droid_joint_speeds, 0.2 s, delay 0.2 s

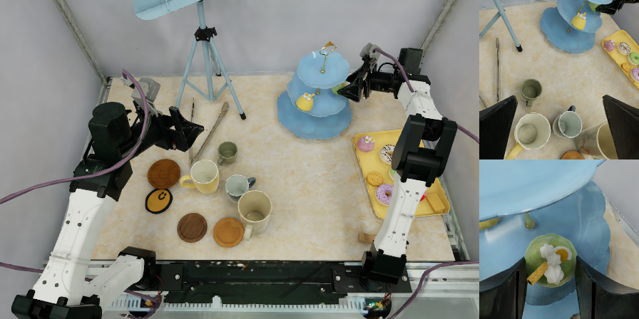R joints -13 131 112 -27 -69 -44, 565 -281 146, 45 85 -25, 88 -47 -2, 44. L joints -12 54 63 -25 28 -14, 290 165 325, 75 -62 -25, -52 -77 37, 89. Camera -160 12 950, 49 4 -87, 1 -100 -4

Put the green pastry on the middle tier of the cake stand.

[0.00, 0.00, 0.01, -0.03, 0.02, -0.04, 0.32, 0.00, 0.00, 0.00, 0.00, 0.00, 0.00, 0.01]
